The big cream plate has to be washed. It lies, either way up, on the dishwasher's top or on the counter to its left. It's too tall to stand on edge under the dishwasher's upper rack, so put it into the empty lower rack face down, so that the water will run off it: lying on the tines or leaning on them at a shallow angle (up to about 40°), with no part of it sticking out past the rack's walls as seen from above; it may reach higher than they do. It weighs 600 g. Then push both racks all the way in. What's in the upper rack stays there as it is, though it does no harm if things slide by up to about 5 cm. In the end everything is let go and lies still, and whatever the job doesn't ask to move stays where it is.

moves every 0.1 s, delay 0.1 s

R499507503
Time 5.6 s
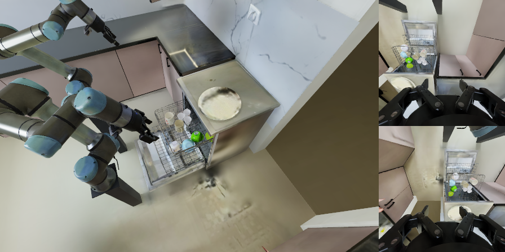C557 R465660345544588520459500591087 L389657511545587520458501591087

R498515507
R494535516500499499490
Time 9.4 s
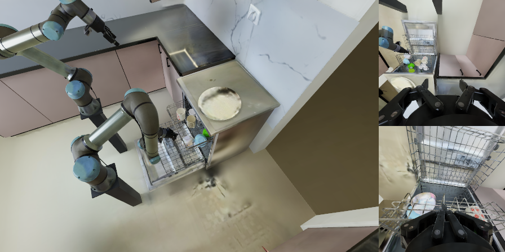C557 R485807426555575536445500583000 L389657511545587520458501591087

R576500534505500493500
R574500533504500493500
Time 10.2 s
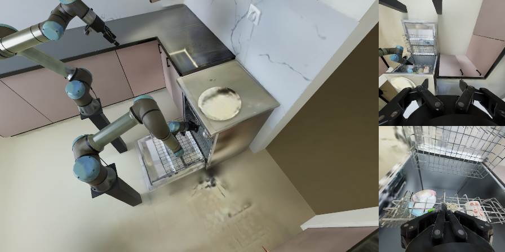C557 R525806444564565542445500583000 L389657511545587520458501591087

R505501502
R502501500
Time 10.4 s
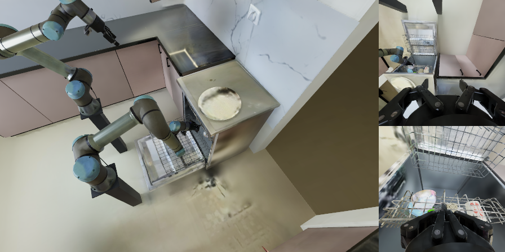C557 R526806445563565542445500583000 L389657511545587520458501591087

hold
hold
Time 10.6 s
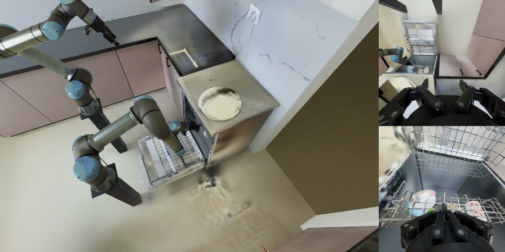C557 R526806445563565542445500583000 L389657511545587520458501591087

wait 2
R495500496 L505503496501501500500
R489500492 L510505493502502501500
R474500479 L525513483505505502500
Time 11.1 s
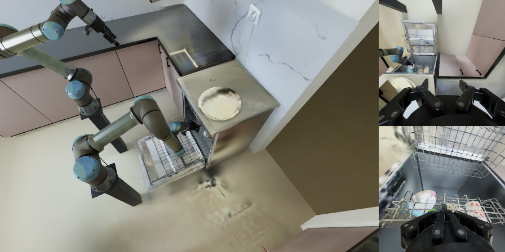C557 R524807443563565542445500583000 L390658510545587520459500591087

R464497471 L536518477507508503500
R454497458 L549526467509511503492
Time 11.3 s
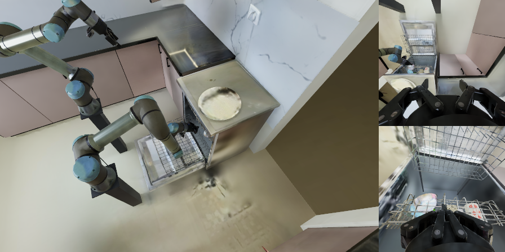C557 R516807437563565542445500583000 L398662505545586522465494593087

R451497453 L554528464510512504492
R457498443499500501514 L558530460511512504488
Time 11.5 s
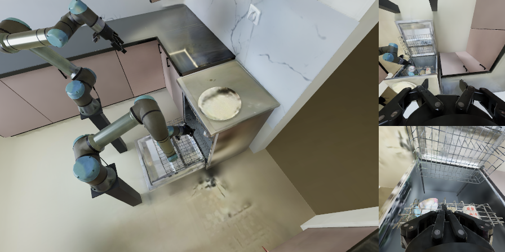C557 R509807430563565542445500583000 L406666500545586524471489595080

R465498439498499503508 L558530461511512504495
R478497432497500504517 L557530461511512504492
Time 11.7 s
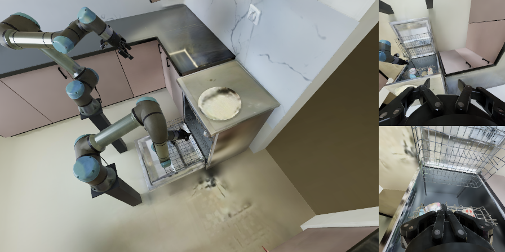C557 R502807419562567541445500583013 L416671493545585527478482596076

R483498429497500505505 L557531461511513505495
R488498426497500505520 L557530460512513505492
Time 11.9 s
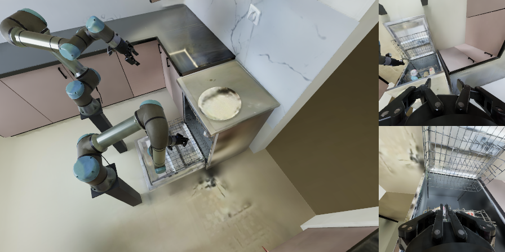C557 R498807406560569540445500583017 L426677485544585529486474596072

R488498425496499505511 L558529460511513504500
R488498425496500505520 L558529460511512504492
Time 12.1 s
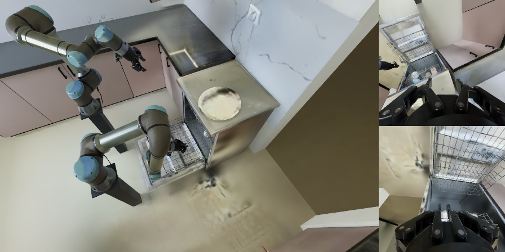C557 R495807389556573538444500583028 L440684476545584532497466594067

R488498425496500505511 L558529461511512504500
R488498425496500506520 L558529461512512504492
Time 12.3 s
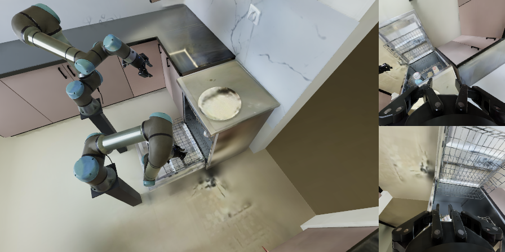C557 R493807378555575537444500583039 L447688471545583534503461592064

R488498425496500506510 L558529461511513504500
R488499425496500506520 L558529460511513504492
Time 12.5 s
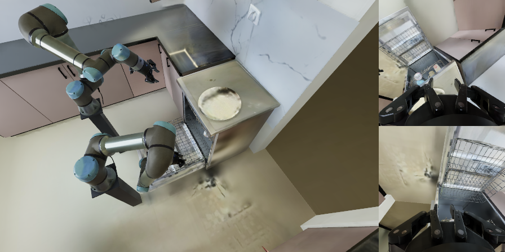C557 R491807364551579535444500583049 L458693464546581537511454588060

R488499425496500505510 L558529460511513504500
R487499424496500505520 L558529460512513504492
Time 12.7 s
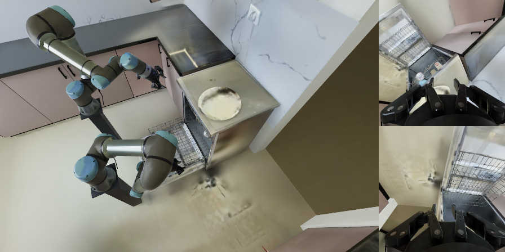C557 R488807347548582532444500583060 L471700455547579539521447582056

R487499424496500505510 L558530460511513504500
R488499426496500505519 L557530460511512504492
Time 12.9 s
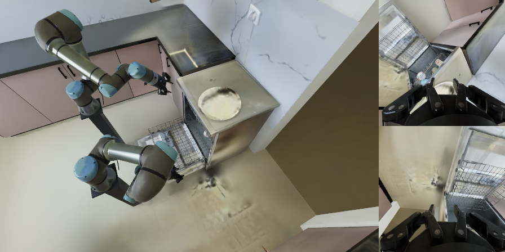C557 R486807337545584531444500583069 L479704449548578540527443578052

R489499428496500505510 L558530460511512504500
R490498438497500505515 L558529460512512504492
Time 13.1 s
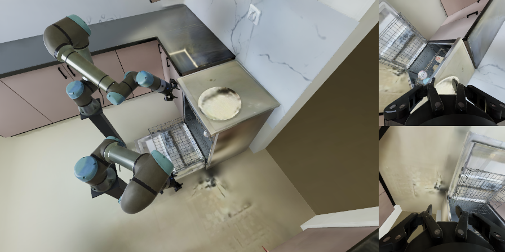C557 R484807324543586529444500583079 L489709442549576542534439571048

R491499447497500504506 L558530460511513504500
R494499465498500502508 L556529461511512504492
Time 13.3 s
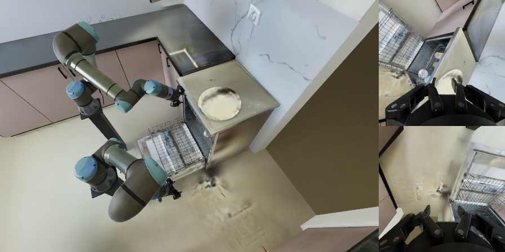C557 R482807313540588527444499583085 L500714435551574544541435564044

R497499476 L555529462511512504500
R499499490 L547525467509510504494
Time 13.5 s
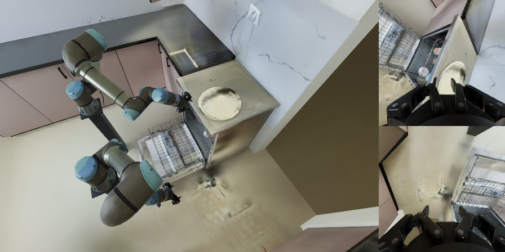C557 R481807309539588527444500583087 L510719428552573545547432556040

R500499496 L539522472508509503500
L525514482505506502500
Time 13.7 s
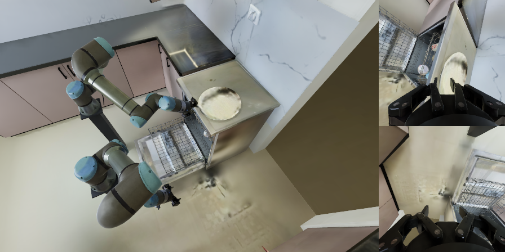C557 R481807307539588526444500583087 L518723423553572545552430550037

L517510487504504501500
L508504494
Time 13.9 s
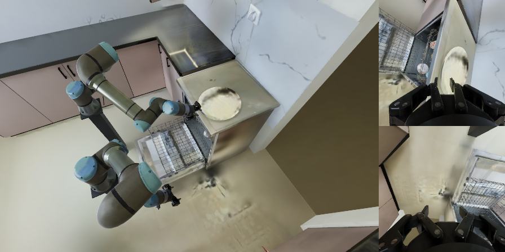C557 R481807307540588526444500583087 L521725420554571545554429546037

L503503497
hold
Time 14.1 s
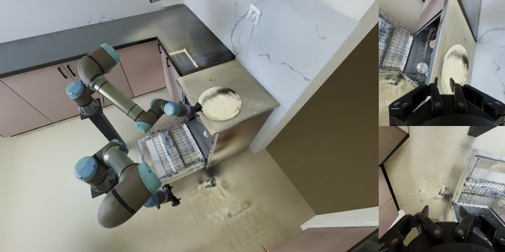C557 R481807307540588526444500583087 L522726420554571546554429545037

hold
L502504501
L504506502
L509514507
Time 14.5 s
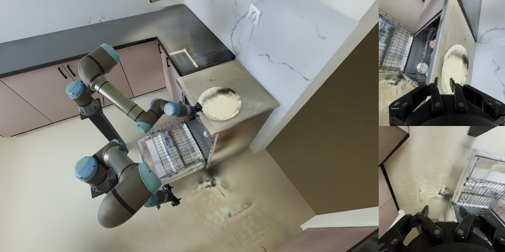C557 R481807308540588526444500583087 L522727420554571546554429545037

L513519512
L517525516
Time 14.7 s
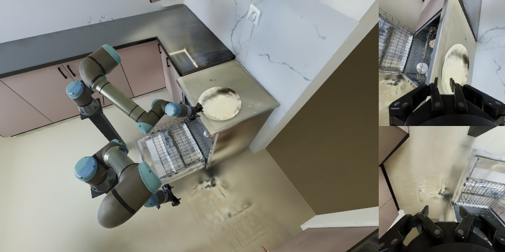C557 R481807308540588526444500583087 L524730422554570546554429545037

L518525516
L518522516
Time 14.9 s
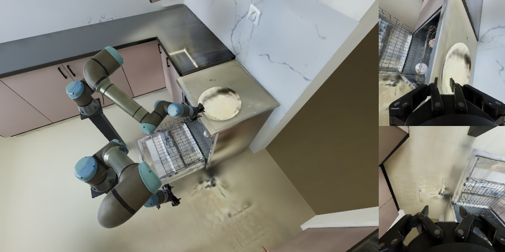C557 R481807308540588526444500583087 L528734425554570546554429545037

L516517514
L514511513
